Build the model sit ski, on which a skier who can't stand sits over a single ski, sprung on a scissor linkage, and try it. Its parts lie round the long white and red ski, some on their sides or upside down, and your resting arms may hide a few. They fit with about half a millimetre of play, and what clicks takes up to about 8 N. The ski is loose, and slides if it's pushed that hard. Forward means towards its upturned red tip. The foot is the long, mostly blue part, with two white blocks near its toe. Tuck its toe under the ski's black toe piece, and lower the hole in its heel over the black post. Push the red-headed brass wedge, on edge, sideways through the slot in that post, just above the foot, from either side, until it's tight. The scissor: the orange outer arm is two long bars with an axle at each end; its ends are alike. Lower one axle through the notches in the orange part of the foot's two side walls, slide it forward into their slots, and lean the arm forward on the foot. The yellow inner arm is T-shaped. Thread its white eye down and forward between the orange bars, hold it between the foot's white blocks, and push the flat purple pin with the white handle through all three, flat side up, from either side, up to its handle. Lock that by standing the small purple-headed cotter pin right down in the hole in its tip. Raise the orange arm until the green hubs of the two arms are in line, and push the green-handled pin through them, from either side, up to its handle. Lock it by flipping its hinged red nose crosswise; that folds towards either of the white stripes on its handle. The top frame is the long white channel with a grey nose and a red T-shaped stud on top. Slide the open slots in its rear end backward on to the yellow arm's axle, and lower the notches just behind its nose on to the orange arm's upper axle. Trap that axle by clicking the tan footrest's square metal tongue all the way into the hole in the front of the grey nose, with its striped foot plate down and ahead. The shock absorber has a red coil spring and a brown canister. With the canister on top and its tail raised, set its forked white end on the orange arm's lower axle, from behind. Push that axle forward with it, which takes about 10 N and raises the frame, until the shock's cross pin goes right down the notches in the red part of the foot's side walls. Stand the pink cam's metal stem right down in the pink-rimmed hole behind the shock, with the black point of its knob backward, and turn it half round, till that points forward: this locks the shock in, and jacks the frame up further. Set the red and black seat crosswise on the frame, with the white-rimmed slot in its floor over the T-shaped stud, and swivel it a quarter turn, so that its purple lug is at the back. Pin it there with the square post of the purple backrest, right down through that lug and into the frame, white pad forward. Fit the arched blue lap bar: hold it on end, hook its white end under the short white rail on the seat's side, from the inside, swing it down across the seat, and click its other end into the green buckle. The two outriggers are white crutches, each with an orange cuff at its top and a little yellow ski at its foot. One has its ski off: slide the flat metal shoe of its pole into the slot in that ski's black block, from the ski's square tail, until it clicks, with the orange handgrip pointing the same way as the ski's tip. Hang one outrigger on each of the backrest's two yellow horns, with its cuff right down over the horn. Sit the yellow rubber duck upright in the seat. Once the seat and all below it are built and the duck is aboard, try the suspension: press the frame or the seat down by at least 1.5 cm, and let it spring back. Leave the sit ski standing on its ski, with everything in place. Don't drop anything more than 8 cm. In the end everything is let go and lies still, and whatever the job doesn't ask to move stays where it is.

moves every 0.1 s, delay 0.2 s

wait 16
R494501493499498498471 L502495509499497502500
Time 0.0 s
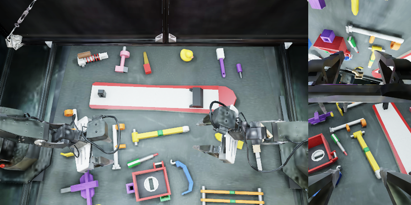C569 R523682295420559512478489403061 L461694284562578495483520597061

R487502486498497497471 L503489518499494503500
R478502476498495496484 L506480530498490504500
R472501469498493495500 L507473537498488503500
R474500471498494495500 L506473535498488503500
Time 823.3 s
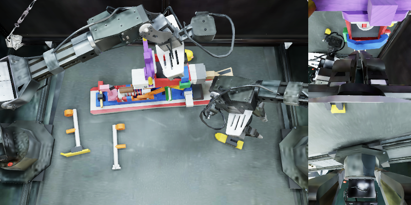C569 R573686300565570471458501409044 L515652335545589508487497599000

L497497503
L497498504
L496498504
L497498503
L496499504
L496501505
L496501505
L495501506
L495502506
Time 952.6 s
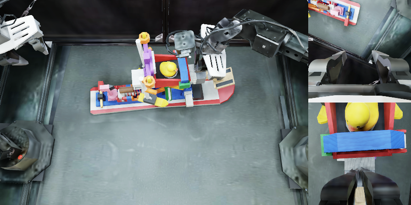C569 R524670341465594499507501400000 L418644337512597520408519465052

R500513499
R500514500
R501515499
R501516499
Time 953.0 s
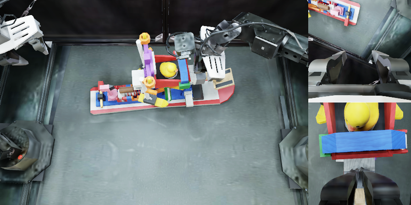C569 R524672341465594499506501400000 L418644337512597520408519465052

R501517499
R501517499
R501517499
R501517499
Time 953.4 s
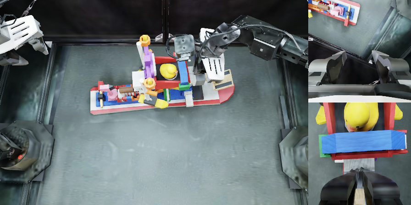C569 R524675341464593499506502400000 L418644337512597520408519465052

R501516499
R502513498
R502511498
R502511498
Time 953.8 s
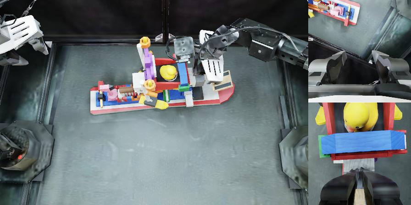C569 R523677341464593499506502400000 L418644337512597520408519465052

R502510498
R502510498
R502510498
R502510498
R502510498
R502510499
R502510498
R502510498
R502510499
R502510498
R502510499
R502506498
R502503498
R502499498
R501496498
R501493499
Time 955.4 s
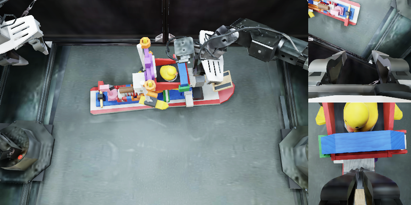C569 R524676341464593499506501400000 L418644337512597520408519465052

R501492500
R500490500
R500489500
R500487500
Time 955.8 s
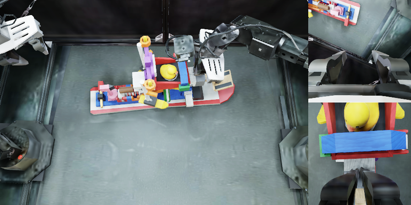C569 R524674340466594498507500400000 L418644337512597520408519465052

R500487501
R500486501
R499484501
R498476502
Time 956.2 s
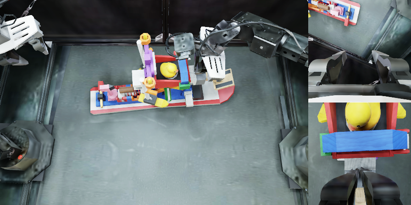C569 R524672340467594497507499400000 L418644337512597520408519465052

R498468502
R501467501
R503470502
R516469504503502500500
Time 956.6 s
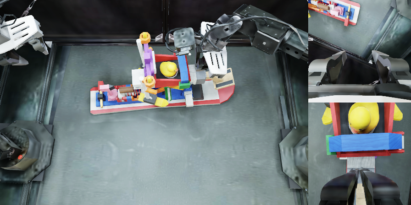C569 R524665340467594497507499400000 L418644337512597520408519465052

R527466506503504499500
R535469506504506498500
R538475505504507498500
R540481504504508497500
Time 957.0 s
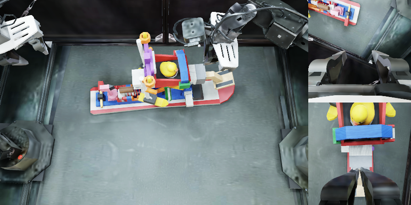C569 R532655341469595500504501400000 L418644337512597520408519465052

R529490502503505497500
R530492500502506496500
R534493498502507496500
R540491498503508496500
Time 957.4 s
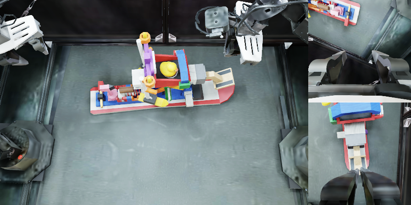C569 R544650342472596506498505400000 L418644337512597520408519465052

R530494499502506497500
R530496497502506496500
R534496495502507495500
R541494495502508495500
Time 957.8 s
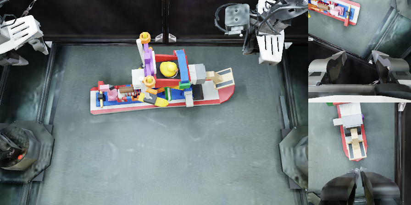C569 R555647342476596511490509401000 L418644337512597520408519465052

R530497497501506496500
R531498495501507496500
R531499493502507495500
R533499493502508495500
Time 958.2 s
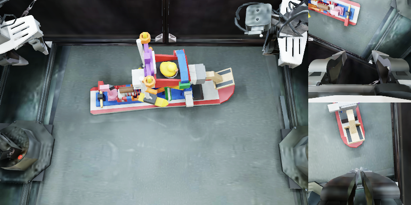C569 R567645340481597515483512402000 L418644337512597520408519465052

R528501494501507496500
R519502496500505497500
R515502497500504497500
R513503497500504497500
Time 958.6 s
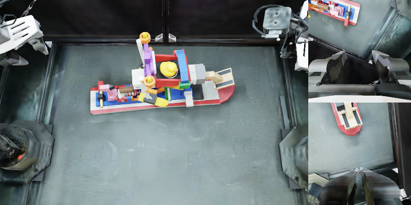C569 R577644337486597519477515404000 L418644337512597520408519465052

R513503497500504497500
R511503498499503498500
R510503498499503498500
R509503498499503498500
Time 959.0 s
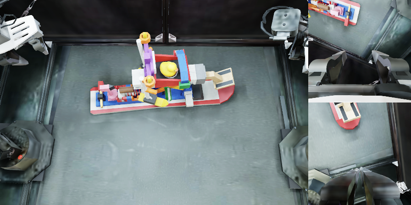C569 R581643336489597520474517405000 L418644337512597520408519465052

R508503499499502497500
R508503499499502497500
R505504500
R503504500
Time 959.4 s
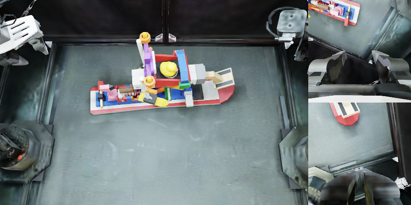C569 R584643335490597521472517406000 L418644337512597520408519465052

R502504501
R501504501
R500504501
R500504501
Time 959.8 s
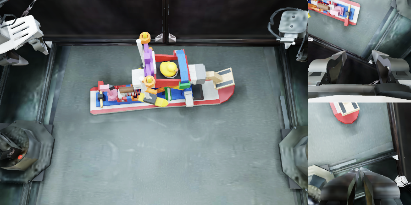C569 R585643334491597521472518406000 L418644337512597520408519465052

R501504501
R500504501
R500503502
R500504501
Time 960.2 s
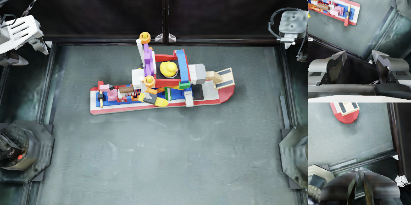C569 R585643334491597521472517406000 L418644337512597520408519465052

R500504501
R500503501
R500504501
R500503502
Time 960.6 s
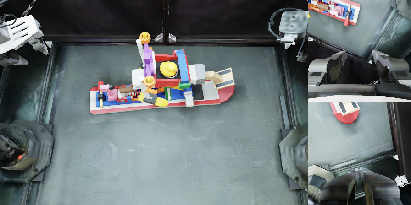C569 R585643334491597521472517406000 L418644337512597520408519465052

R500504501
R500504502
R500504502
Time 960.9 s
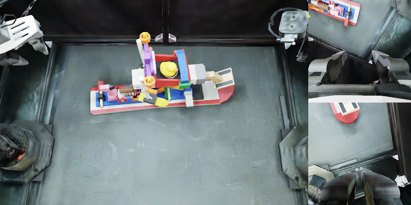C569 R585643334491597521472517406000 L418644337512597520408519465052

R500503502
R500503502
R500503502
R500504501
R500503502
R500503502
done
